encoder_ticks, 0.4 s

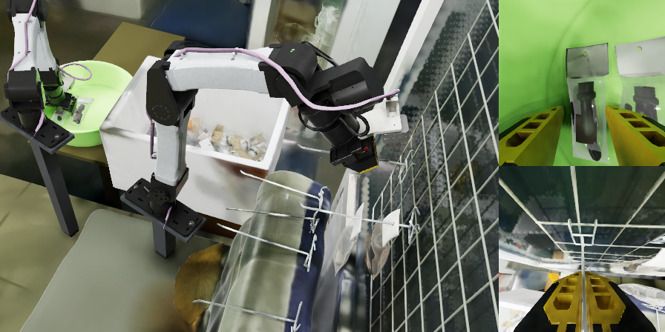R joints -77 93 113 -64 -11 -10, 119 -620 703, 34 -66 -67, -89 -45 0, 2. L joints 46 165 66 33 0 21, 274 502 54, 28 28 -92, 43 -89 -14, 55. Camera -490 -666 1300, 59 28 -76, 54 -83 12
1170,3101,3335,1322,1926,1940,2,2569,3929,2798,2422,2053,2291,55

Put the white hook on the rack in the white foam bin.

1168,3124,3408,1273,1924,1940,0,2570,3930,2799,2417,2055,2292,56
